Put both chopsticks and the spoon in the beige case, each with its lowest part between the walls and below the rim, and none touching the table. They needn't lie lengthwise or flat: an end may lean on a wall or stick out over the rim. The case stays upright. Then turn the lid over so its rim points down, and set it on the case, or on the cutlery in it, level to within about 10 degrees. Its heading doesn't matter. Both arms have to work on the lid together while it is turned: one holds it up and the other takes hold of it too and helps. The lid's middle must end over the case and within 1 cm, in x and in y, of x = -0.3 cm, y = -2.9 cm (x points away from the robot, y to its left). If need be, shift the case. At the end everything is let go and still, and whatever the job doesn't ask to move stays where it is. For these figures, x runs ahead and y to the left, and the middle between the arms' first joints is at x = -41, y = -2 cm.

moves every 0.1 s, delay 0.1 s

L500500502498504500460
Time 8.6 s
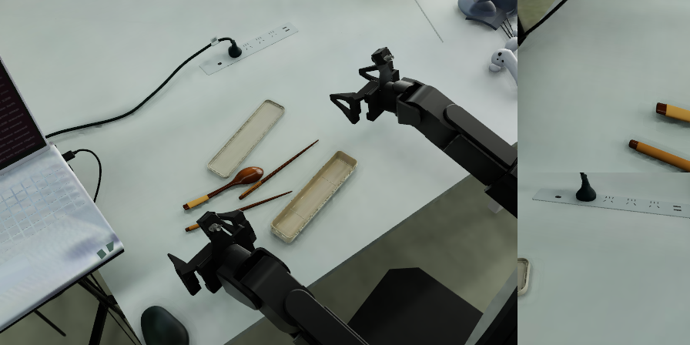C556 R546681432431533565568498573099e642681358 L470684342431537562567500575099e553681255

L501501505495508500460
L498499509492515502460
L497498515489521502472
L495499515486524503488
L495499516486525503500
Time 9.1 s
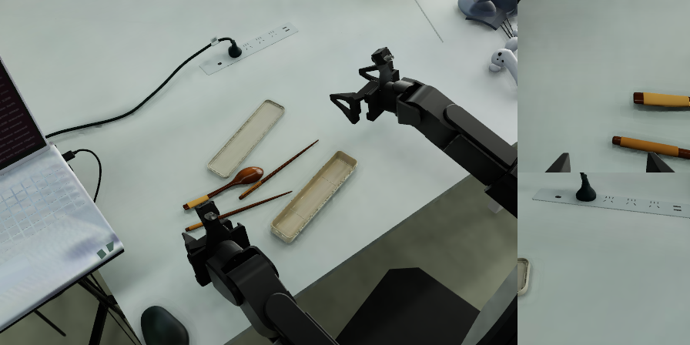C556 R546681432431533565568498573099e642681358 L471684348450547573585510552035e538677251

L495502515485525502500
L495503515485524502500
L495503514485524502500
L496504514486524502500
L493505513485524502500
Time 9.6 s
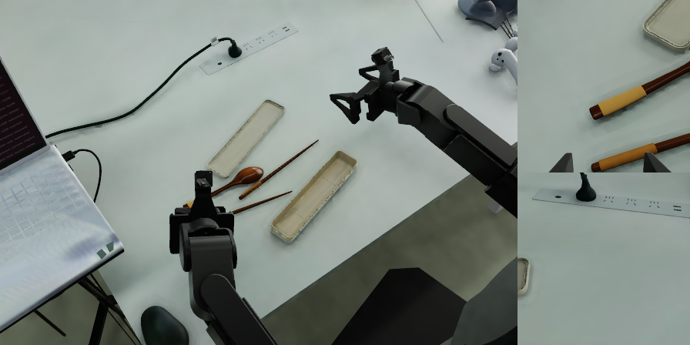C556 R546681432431533565568498573099e642681358 L471683355480562576598520510035e514667251

L494506512484524501500
L492505512485523502500
L493505511485523501500
L493506510484523501500
L491505510484522501500
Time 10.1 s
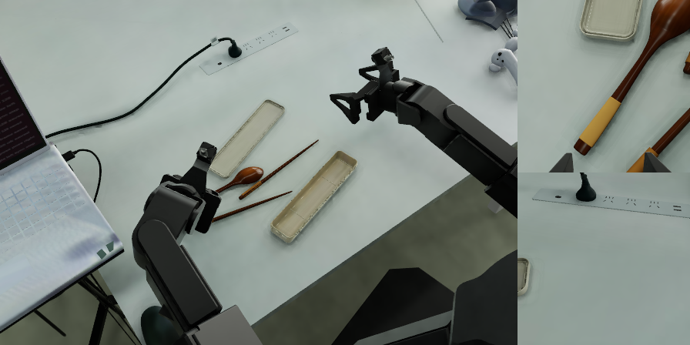C556 R546681432431533565568498573099e642681358 L471684363510580560589519460035e492652265

L493505513485522501500
L498506516485523500500
L498508514485521501500
L496507513486519500500e486452556
L499516508490513499500e489455543
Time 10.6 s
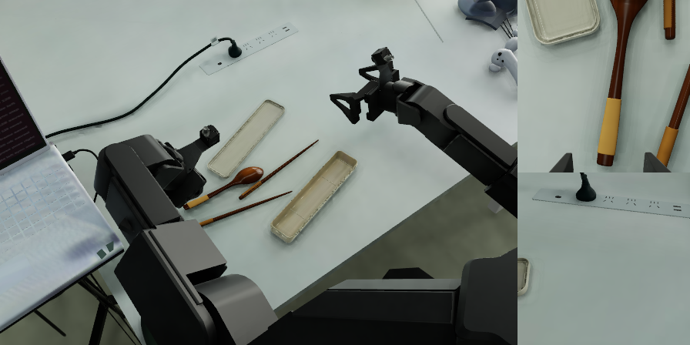C556 R546681432431533565568498573099e642681358 L470686370527591531563508423035e481634289

L494523501491509502500
L496532493493505502500
L501532492494501501500
L502519494497500500500
L503511493497500499500
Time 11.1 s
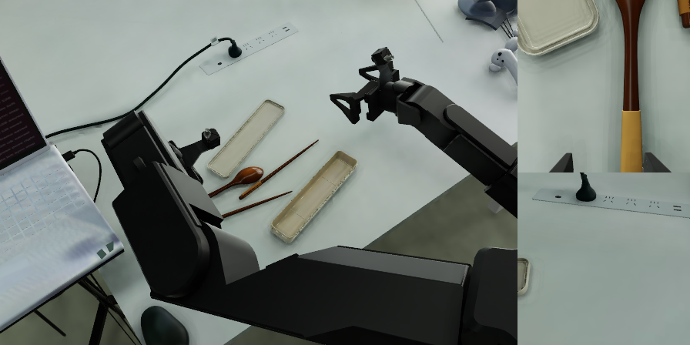C556 R546681432431533565568498573099e642681358 L468694373528593522554503416035e478621302

L503508494
L502508494
L502507494
L502507495
L503506496
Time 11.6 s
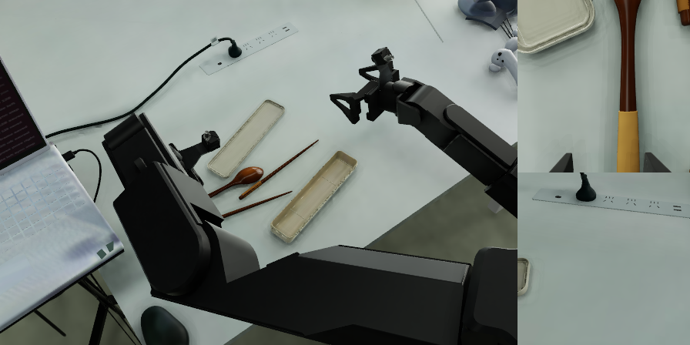C556 R546681432431533565568498573099e642681358 L468695373529593521555502416035e479621303

L502505497
L502503498
hold
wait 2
L501507498
L501514496
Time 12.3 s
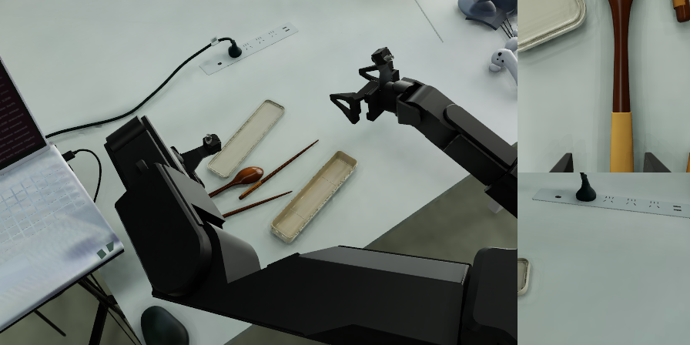C556 R546681432431533565568498573099e642681358 L469697372529593520554501416035e479622303

L500517495
L500515495
L499507499
L499502500
L498500500
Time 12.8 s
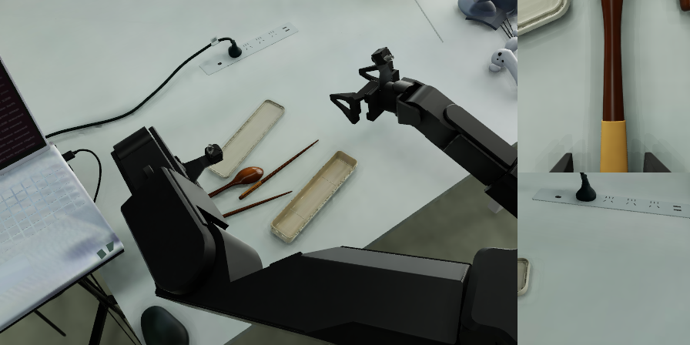C556 R546681432431533565568498573099e642681358 L469702370530593520554501416035e480623304

hold
L498499500500500501464
L498500500500500501464
L499499501500500501479
L499499500500500501490
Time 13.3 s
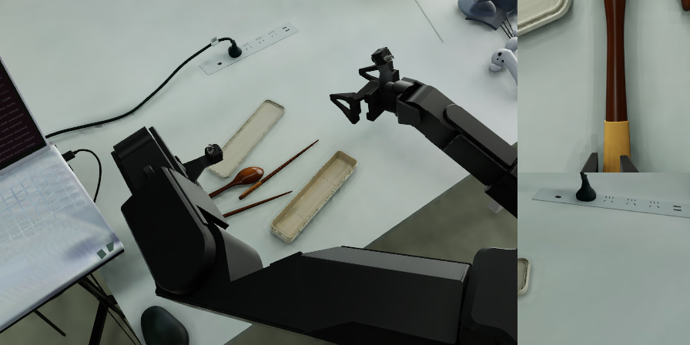C556 R546681432431533565568498573099e642681358 L469702370529594520554501416010e480623304

L500499501500500500490e499495501
L500499500500500500490e499495501
L498490498
L498481499
L500464502
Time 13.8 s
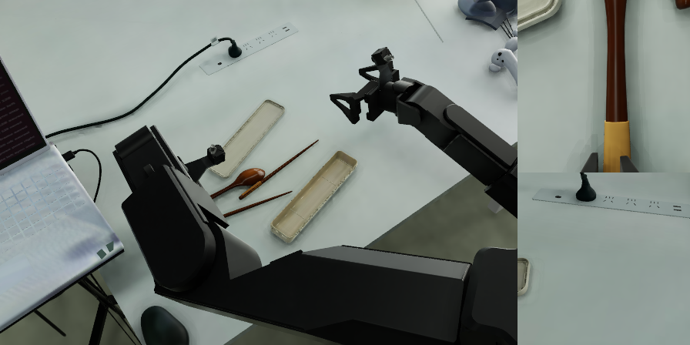C556 R546681432431533565568498573099e642681358 L470702370528594517554499416010e480623303

L502452502503498499490
L516458503505496499490
L531472500505494499490e494508466
L550497488501493498490e493504460
L553502473495496504490
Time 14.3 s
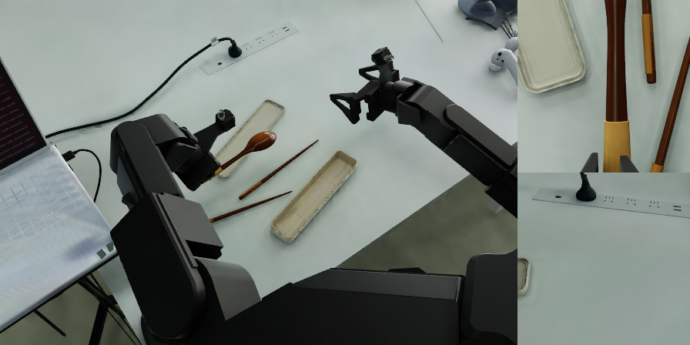C556 R546681432431533565568498573099e642681358 L479684370525594523564501423010e478628290

L568497482500496499490
L577497486501497498490
L574494487502497498490
L568493485501497498490
L549494487501497498490
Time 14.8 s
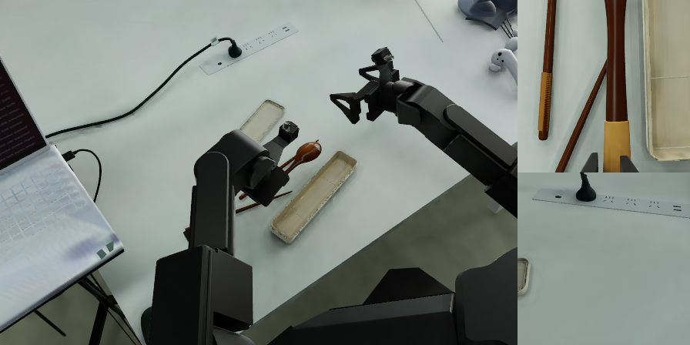C556 R546681432431533565568498573099e642681358 L506684365521594526575502434010e479635278

L537494491501500497490e500499496
L517496495e496492499
L505498494
L498496498
L497495498
